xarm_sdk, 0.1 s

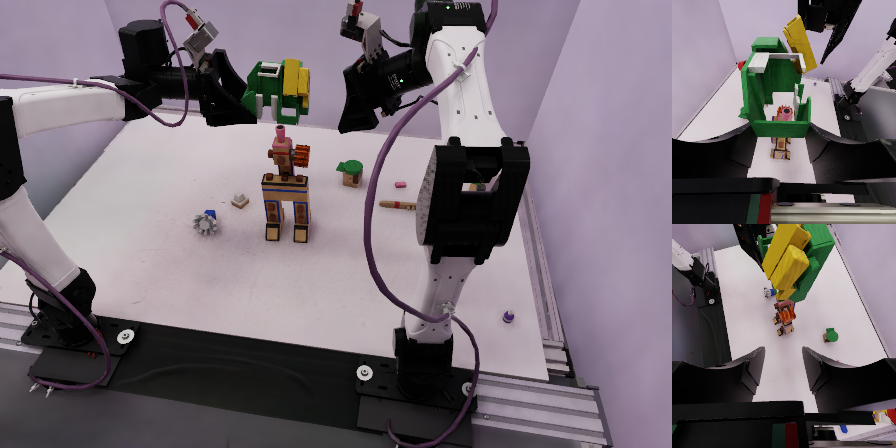R 305 -143 331, 21 83 -51, 97 -25 -2, 60. L 346 42 305, 13 -99 -4, -99 -14 10, 67. Camera -346 -219 727, 70 11 -71, 15 -99 0
right.set_servo_cartesian([304.6, -143.4, 331.0, -177.8, -59.3, 73.4])
right.set_gripper_position(546)
left.set_servo_cartesian([345.7, 41.9, 305.2, 112.0, -83.9, -14.1])
left.set_gripper_position(614)

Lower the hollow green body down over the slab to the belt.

right.set_servo_cartesian([304.7, -143.3, 331.1, -177.9, -59.3, 73.5])
right.set_gripper_position(549)
left.set_servo_cartesian([341.4, 33.1, 310.2, 89.7, -88.9, 6.1])
left.set_gripper_position(503)
